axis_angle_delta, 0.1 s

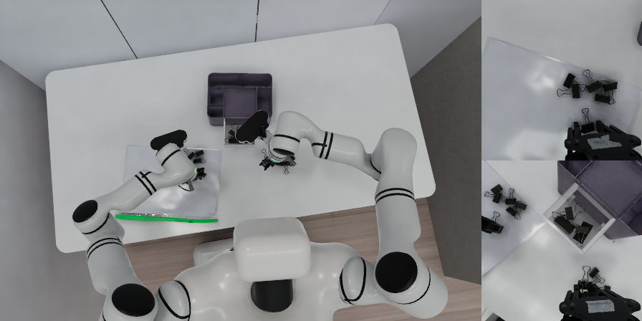R 303 -87 85, 3 2 -100, 61 -79 0, 24. L 287 157 15, -1 0 -100, 20 -98 0, 35. Camera 119 28 1183, 17 -2 -98, -13 -99 0

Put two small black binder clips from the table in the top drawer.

right position: 0.2 0.2 4.8; rotation: 0.24 -0.22 -0.95 7.5; gripper: 1.3
left position: 0.0 0.0 0.0; rotation: 0.28 0.53 -0.80 0.1; gripper: 3.6
